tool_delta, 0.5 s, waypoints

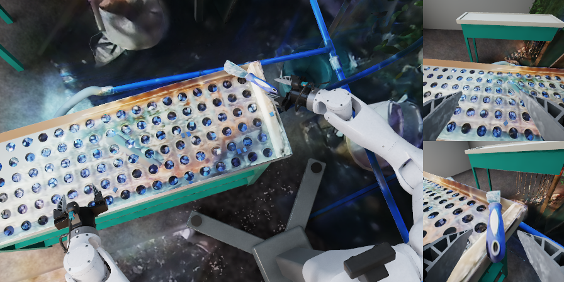R 212 1398 498, -76 48 44, 57 14 81, 64. L -370 1200 114, -31 57 76, 92 0 38, 83. Camera 1465, 0 98 21, 100 0 0

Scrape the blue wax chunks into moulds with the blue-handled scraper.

R489501519500500500499 L500500500500500500500
